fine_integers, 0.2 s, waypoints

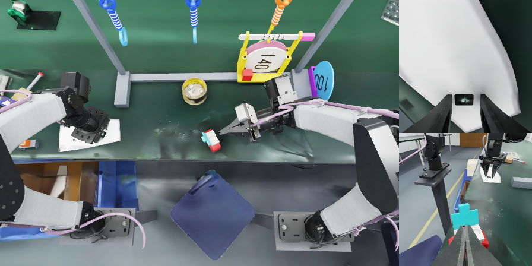R 249 -53 110, -25 95 -21, 97 25 0, 0. L 272 336 16, 2 2 -100, 94 -35 1, 30. Camera 55 3 715, 30 2 -95, 2 -100 -2
24896,-5312,10969,-11510,-14915,-9302,0,27160,33626,1578,-25714,-17888,-429,2963

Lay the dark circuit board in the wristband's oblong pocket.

24903,-5324,10953,-11523,-14910,-9286,0,26799,33167,1325,-25894,-17844,-169,3032
